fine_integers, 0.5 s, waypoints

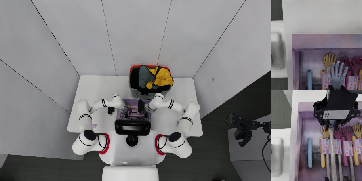R 271 -80 141, 0 24 -97, 100 -2 0, 33. L 274 48 115, -1 -20 -98, 100 -1 0, 15. Camera -104 -16 1292, 46 1 -89, 2 -100 0
27141,-8031,14053,-21124,-20792,-2530,3291,27408,4756,11520,21295,21036,-2202,1536

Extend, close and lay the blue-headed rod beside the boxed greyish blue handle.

27098,-7177,11215,-21102,-20748,-2533,3330,27402,4671,11554,21302,21024,-2201,0
